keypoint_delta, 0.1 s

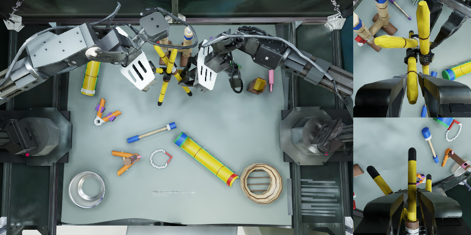R 18 669 158, -56 78 -27, -15 -42 -89, 12. L -66 589 166, 39 92 4, 55 -20 -81, 13. Camera 854, 0 100 7, 100 0 0

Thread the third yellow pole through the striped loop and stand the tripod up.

R499499501496494489500504512 L504500496487504516501498496
